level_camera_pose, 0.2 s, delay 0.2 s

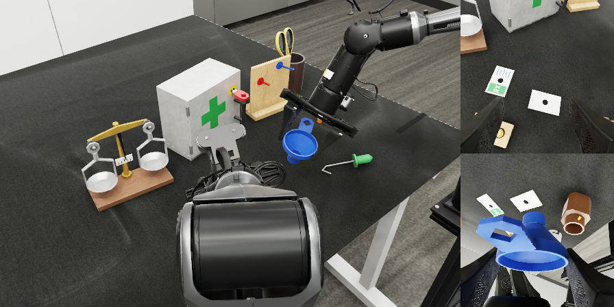R 138 511 648, -45 84 -30, 81 25 -53, 70. L 0 530 561, -3 64 77, 97 -18 19, 67. Camera 685, 0 64 77, 100 1 0
R534628412455584470581525447070 L500633390497564577597482519067

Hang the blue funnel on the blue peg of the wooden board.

R534629424451585483582539458059 L510639379510576564597479510068
